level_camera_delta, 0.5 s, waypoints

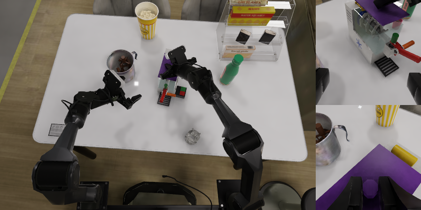R 62 779 505, -39 63 66, 86 0 51, 16. L -105 777 392, 65 53 55, 65 0 -76, 89. Camera 978, 1 92 38, 100 -1 0

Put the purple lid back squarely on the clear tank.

R499520500498500499484 L500500500500500500501
